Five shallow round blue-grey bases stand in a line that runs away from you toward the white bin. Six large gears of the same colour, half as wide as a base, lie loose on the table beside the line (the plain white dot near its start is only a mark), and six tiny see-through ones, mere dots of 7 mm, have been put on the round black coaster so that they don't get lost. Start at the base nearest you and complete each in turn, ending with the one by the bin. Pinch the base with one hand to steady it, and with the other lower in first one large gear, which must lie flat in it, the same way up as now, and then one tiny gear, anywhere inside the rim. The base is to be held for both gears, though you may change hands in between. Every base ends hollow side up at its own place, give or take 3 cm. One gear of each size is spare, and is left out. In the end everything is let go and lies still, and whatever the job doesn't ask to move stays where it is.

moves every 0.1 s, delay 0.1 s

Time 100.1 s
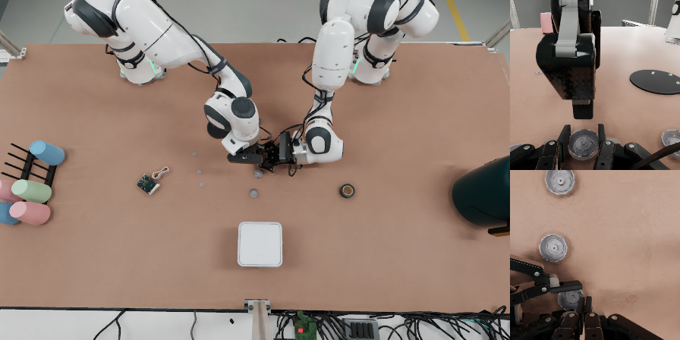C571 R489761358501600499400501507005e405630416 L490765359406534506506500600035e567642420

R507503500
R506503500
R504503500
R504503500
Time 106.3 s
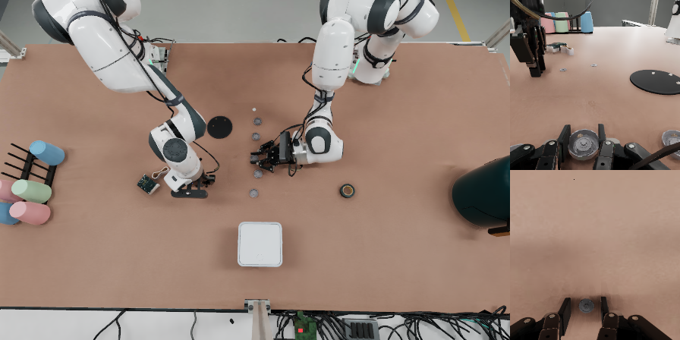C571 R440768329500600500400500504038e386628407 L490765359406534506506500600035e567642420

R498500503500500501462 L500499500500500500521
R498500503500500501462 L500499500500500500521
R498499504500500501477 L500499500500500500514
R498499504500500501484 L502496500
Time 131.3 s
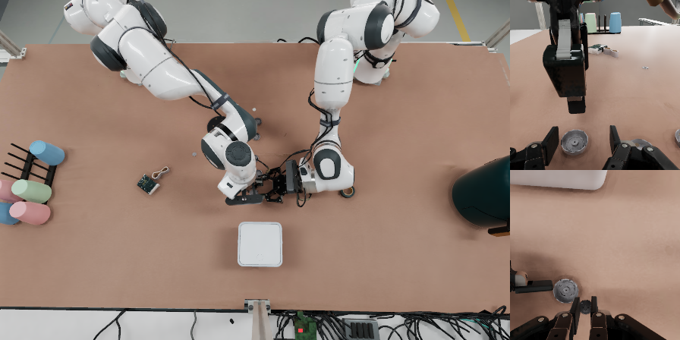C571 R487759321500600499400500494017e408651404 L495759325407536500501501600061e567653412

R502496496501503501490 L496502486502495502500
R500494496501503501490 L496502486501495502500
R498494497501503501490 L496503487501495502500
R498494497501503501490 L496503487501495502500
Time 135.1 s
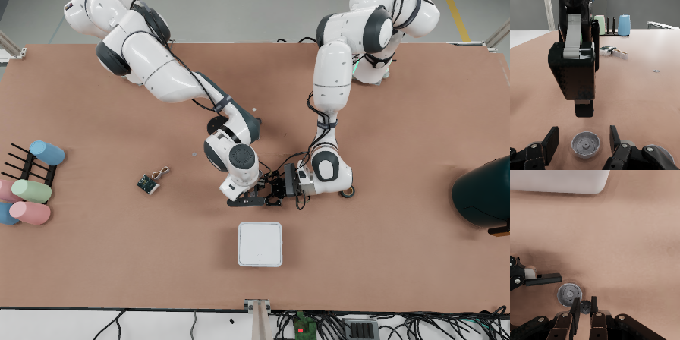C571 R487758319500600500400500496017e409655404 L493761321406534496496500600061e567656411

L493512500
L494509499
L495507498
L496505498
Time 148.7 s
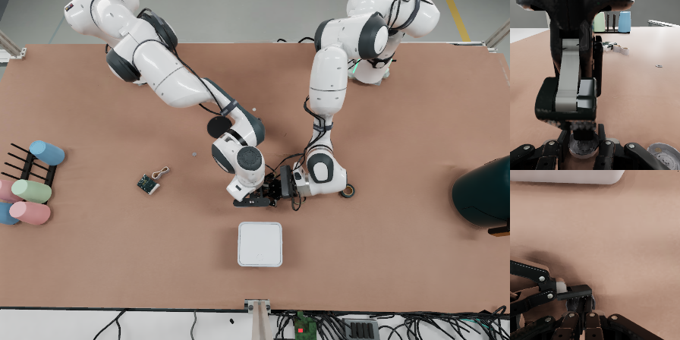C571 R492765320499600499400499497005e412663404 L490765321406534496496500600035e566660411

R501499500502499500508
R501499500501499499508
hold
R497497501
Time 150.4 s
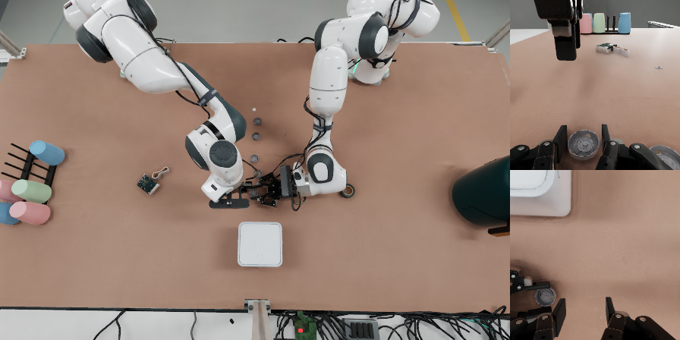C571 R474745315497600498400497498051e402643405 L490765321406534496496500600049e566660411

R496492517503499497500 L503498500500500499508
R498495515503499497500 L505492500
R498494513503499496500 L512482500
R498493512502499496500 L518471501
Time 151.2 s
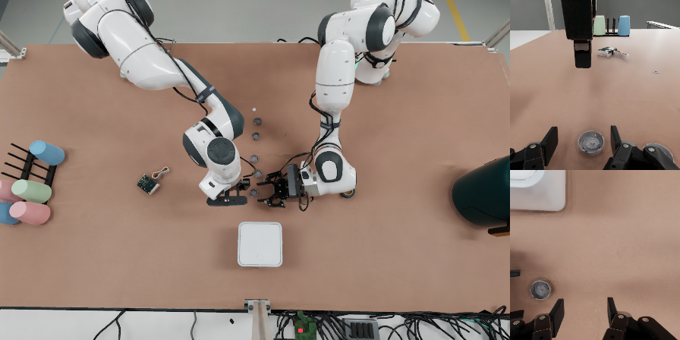C571 R473745316496600499400496497053e401640406 L497757319406535497496500600063e568653411

R499491510502499496500 L516487508
R499491510502499496500 L508492508
R499491510502499496500 L503495507
R497493511502499497500 L501497506
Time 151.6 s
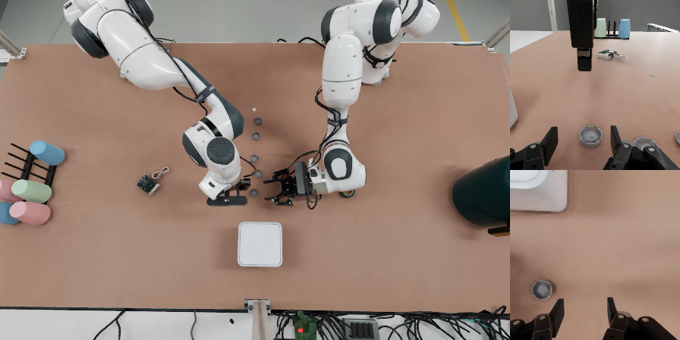C571 R473744316498600498400498497053e401640406 L502754320406535496495498600063e570649412

R495497511 L500497505
R495503511 L500496505
R497507510 L500496504
R498510509 L500496504
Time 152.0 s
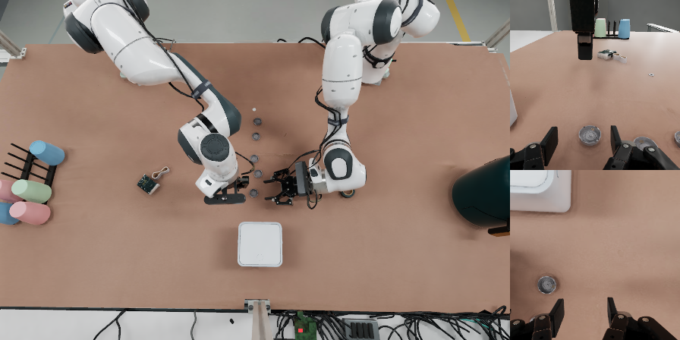C571 R473740317500600498400500496053e399637407 L502754320406535496495498600063e570649412

R498510508 L500496504
R498509507 L500496504
R498508507 L500496504
R498508506 L500496504
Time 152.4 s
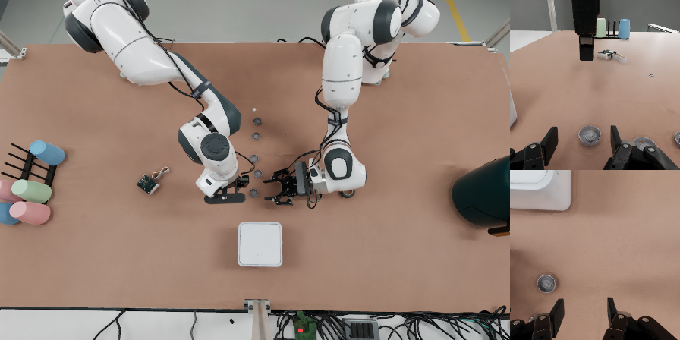C571 R473741318500600499400500496053e399636407 L502754320406535496495498600063e570649412

R498508506 L501497503
R498508506 L501498502
R498508506 L501499501
R498508506
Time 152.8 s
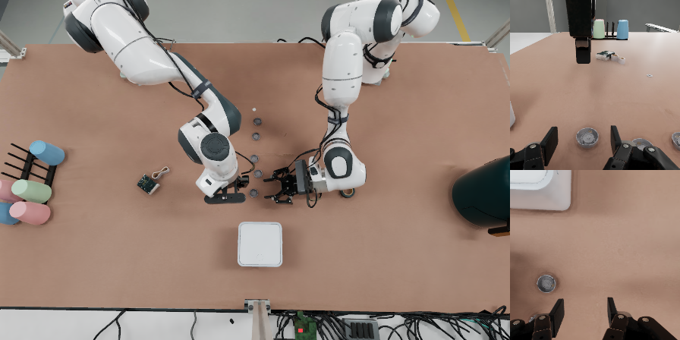C571 R473741318500600499400500496053e399636407 L502753321406534496496499600063e570648412

R498507506
R499505504
R499503502
hold
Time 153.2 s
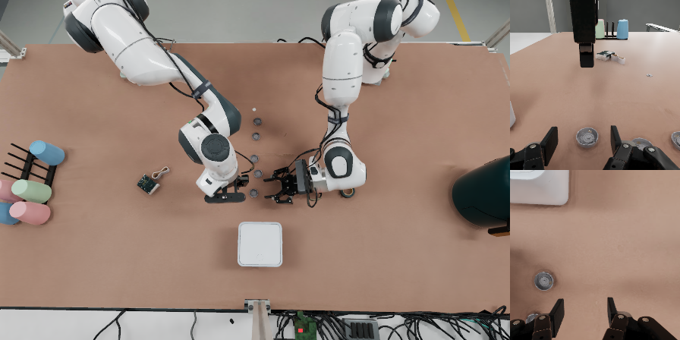C571 R472742319500600500400500496053e399636407 L502753321406534496496500600063e570648413

hold
hold
hold
hold
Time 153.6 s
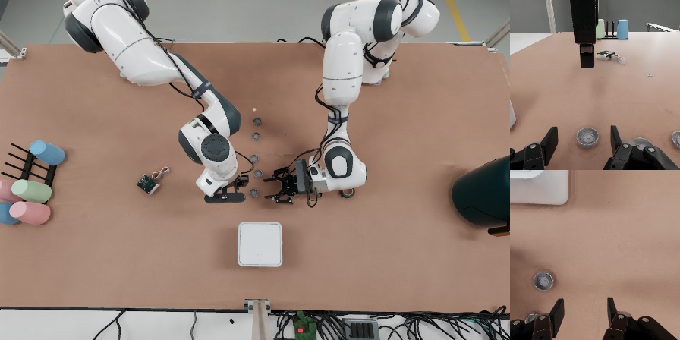C571 R472743319500600500400500496053e399636407 L502753321406534496496500600063e570648413

hold
hold
hold
hold
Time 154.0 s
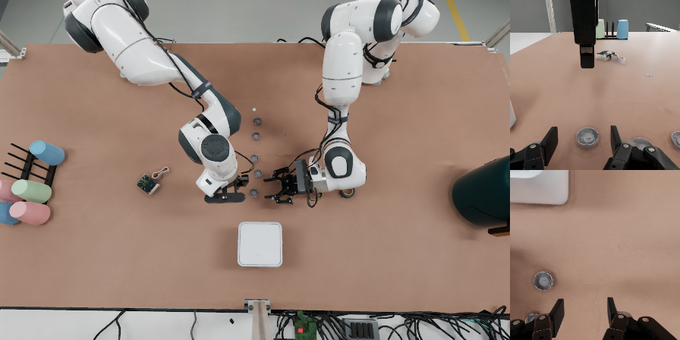C571 R472743319500600500400500496053e399636407 L502753321406534496496500600063e570648413

hold
hold
hold
hold
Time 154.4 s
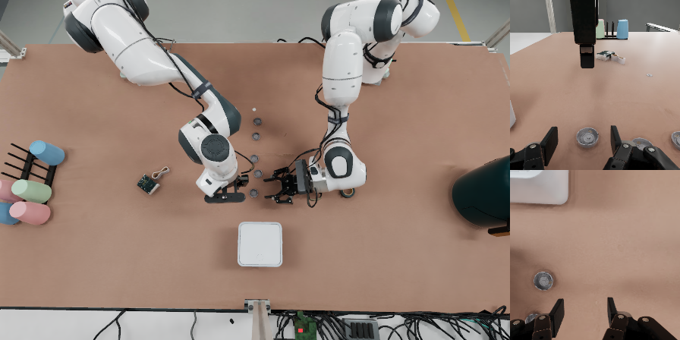C571 R472743319500600500400500496053e399636407 L502753321406534496496500600063e570648413

done
